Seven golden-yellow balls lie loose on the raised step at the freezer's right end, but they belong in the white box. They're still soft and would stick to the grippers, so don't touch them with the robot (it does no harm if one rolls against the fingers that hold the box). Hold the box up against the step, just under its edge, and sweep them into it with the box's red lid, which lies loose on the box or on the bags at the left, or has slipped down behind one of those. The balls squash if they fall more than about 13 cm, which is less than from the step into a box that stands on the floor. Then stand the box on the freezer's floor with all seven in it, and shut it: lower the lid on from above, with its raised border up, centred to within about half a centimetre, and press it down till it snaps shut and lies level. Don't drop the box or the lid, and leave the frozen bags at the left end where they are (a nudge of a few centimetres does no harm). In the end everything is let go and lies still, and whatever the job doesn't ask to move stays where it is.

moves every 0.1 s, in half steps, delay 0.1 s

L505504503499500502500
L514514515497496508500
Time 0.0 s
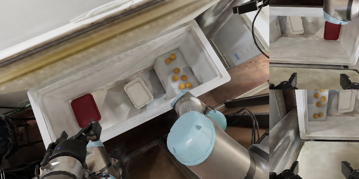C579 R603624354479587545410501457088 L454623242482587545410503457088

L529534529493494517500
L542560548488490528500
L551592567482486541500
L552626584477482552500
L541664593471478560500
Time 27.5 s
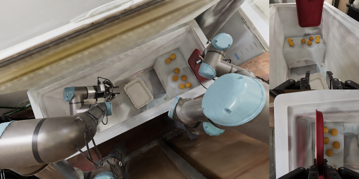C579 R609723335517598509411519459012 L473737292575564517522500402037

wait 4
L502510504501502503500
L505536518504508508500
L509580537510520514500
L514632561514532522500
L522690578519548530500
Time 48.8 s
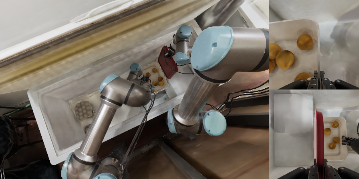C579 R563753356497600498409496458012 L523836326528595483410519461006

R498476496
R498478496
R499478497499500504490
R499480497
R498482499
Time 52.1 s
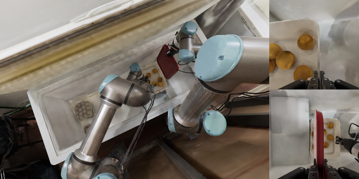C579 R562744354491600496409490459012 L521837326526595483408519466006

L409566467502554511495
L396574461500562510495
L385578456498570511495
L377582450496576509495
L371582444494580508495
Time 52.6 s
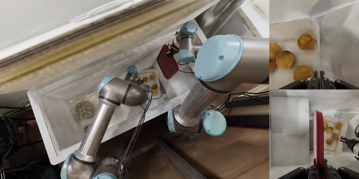C579 R562744354491600496409490459012 L507847321515596478401514494006

L369580440490582508495
L368576434487582505495
L371572434485582504495
L375566432482580502495
L382562435481576499495
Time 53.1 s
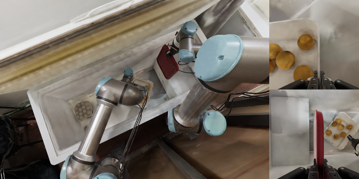C579 R562745354491600496409490459012 L488858313501595470407512535006

L391554436479570498495
L402548441479562498495
L417540448482552498495
L433532457484542499495
L450524466488530499495
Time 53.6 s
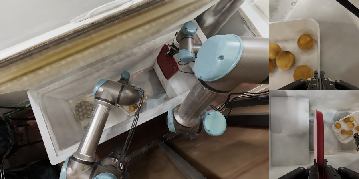C579 R562745354491600496409490459012 L473865304490592463424517563006

L468516476491520499495
L480510484496512499495
L488506489497506501495
L493506493
L495504494
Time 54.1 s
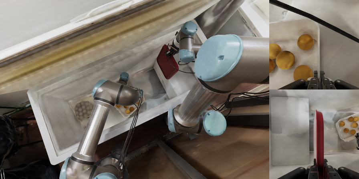C579 R562745354491600496409490459012 L468867302486591461432520570006

L496504492
L497504493
L496502495
L498502496
hold
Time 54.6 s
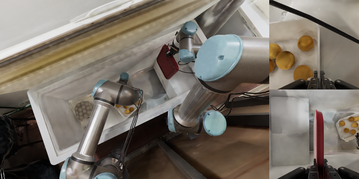C579 R562745354491600496409490459012 L468868301486591461432520570006

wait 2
L502502501
L502504501
L502506501
L501506503
L502506504
L502506504
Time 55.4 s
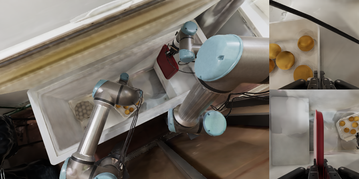C579 R562745354491600496409490459012 L467869300486591460432520570006

L501506503
L501508503
L501508503
L501508503
L502508504
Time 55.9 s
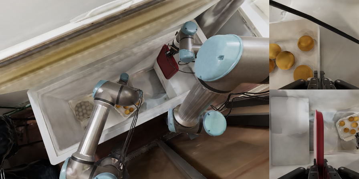C579 R562745354491600496409490459012 L467870300486591460432520570006

L502508504
L502508504
L502508504
L501508503
L501508503
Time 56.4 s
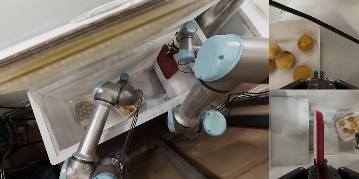C579 R562745354491600496409490459012 L467871300486591460432520570006

L501508503
L501506503
L500500500
hold
L500498500
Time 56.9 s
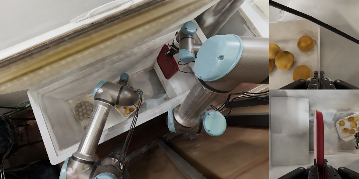C579 R562745354491600496409490459012 L467872300486591460432520570005

L498496499
L500494500
L500492500
L501494503
L501494506
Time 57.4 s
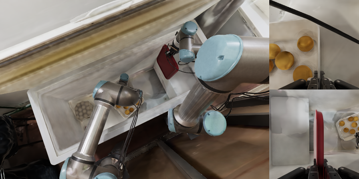C579 R562745354491600496409490459012 L467872300486591460432520570005

L500490510500500500514
L497484512500500500512
L500470514500500500512
L503456517500500500512
L507420514502500497505
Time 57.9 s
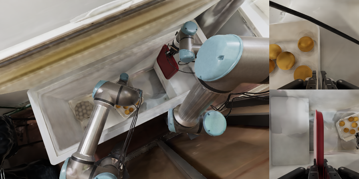C579 R562745354491600496409490459012 L467870300486590460432520570015

L510390514506500495500
L507364507514498483500
L504346501521498473500
L498338492528496463500
L493334486532496456500
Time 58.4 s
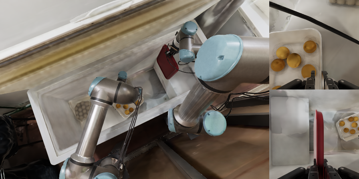C579 R562745354491600496409490459012 L468854301491593464432521571018

L489332480537496453500
L489330478539496449500
L487328477539494449500
L487328477540494448500
L485328475540494448500
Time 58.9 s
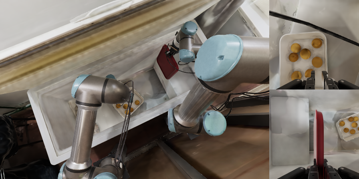C579 R562745354491600496409490459012 L466830298515597481436525573018

L485328475540496448500
L485330475539496449500
L487334477538496451500
L489360480533496459500
L491386484527496468500
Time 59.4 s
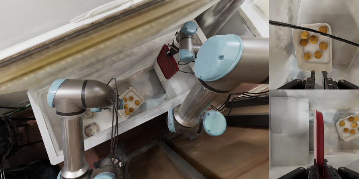C579 R562745354491600496409490459012 L464805294541591500441527576018

L494422491519498479500
L496452495512498486500
L498472499507500493500
L499484502
L499492502
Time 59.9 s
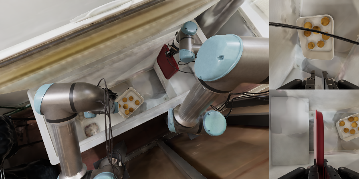C579 R562745354491600496409490459012 L463794292551585509443526578018

L499494504
L501496503
hold
hold
hold
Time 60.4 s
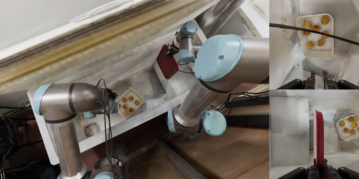C579 R562745354491600496409490459012 L463793292552585510443526578018

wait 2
R491508499499498502490
R467530492494492508490
R431564480488486518490
R388606462479478531490
R346642441469470542490
R312672413462466552490
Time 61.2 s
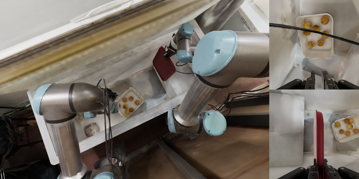C579 R555751352485598491413483455012 L463793293552585510443526578018

R346640424468472544490
R331652400465472548490
R322662374461474553490
R357630393468480544490
R347642366465480548490
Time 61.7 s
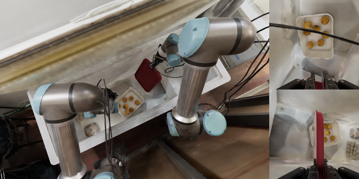C579 R530774339465588469428453448012 L463793293552585510443526578018

R345644344463482550490
R379614372470486540490
R377618353467488541490
R387614346467490541490
R393610340467492541490
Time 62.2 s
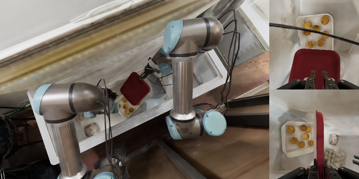C579 R509793318449571452447430453012 L463793292552585510443526578018

R408598350471494536490
R431574381476496528490
R457550417483498518490
R476530450490500510490
R489516473495500504490
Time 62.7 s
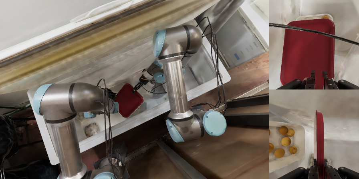C579 R496806299440555441461416462012 L463793292552585510443526578018

R495508487
R497504493
R498504496
hold
hold
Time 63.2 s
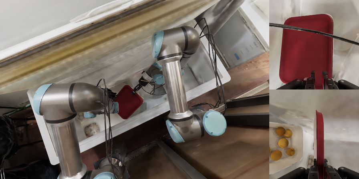C579 R495808296440553441462415463012 L463793292552585510443526578018

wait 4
R503516507498500503490
R508558517493500507490
R514614526485498514490
R521660529479500520490
R525678524477500523490
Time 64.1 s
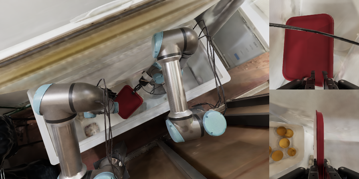C579 R496814298438550439464413465012 L463793292552585510443526578018

R523658516480502523490
R517612507486502517490
R511568502490502510490
R506536502497500505490
R504518501
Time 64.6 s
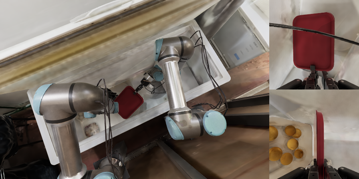C579 R498835300434538435473407474012 L463793292552585510443526578018

R502508501
R502504501
hold
hold
R500498500500500500540
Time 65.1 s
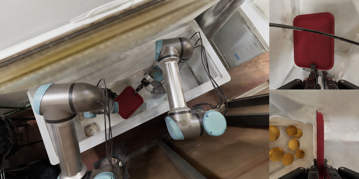C579 R499836301434537435473407474012 L463793292552585510443526578018

R500498500500500500540
R500498500498500499540
R500498500500500500540
R500498500500500500536
R500498500500500500522
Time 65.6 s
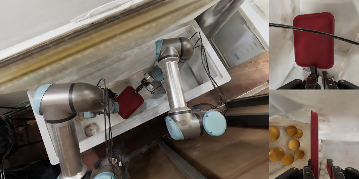C579 R499836301434537435473407474041 L463793292552585510443526578018

R501510503503500495508
R502522504508502491500
R503534507513502487500
R504544505516502484500
R505548503517500482500
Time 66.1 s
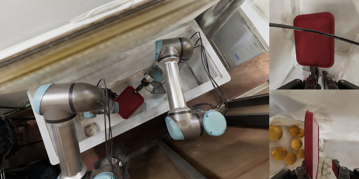C579 R499838301435541436470409471056 L463793292552585510443526578018

R506550502517500482500
R508552503517500482500
R508552503517500482500
R508552503517500482500
R508552503517500482500
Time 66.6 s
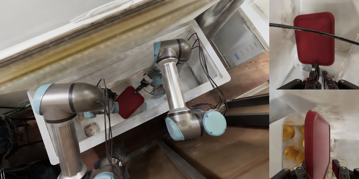C579 R500845303439553441462415463056 L463793292552585510443526578018

R513550506519500479500
R516548508522500479500
R517544511521500480500
R521538515518500481500
R524532519516500484500
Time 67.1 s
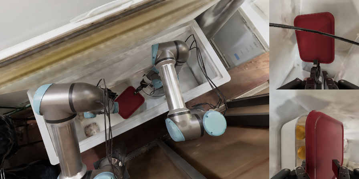C579 R502852304445564447454423455056 L463793292552585510443526578018

R540494534511500488500
R555458547507500493500
R555412547503500495500
R549374545
R541350533
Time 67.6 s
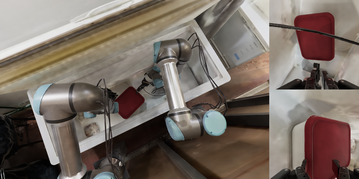C579 R508850309449570450449429451056 L463793292552585510443526578018

R536334522
R526370515
R518410510
R509448504
R505474503
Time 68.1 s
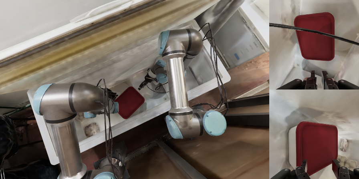C579 R513830312449570450449429451056 L463793292552585510443526578018

R502488504
R501494503
hold
hold
R500504500
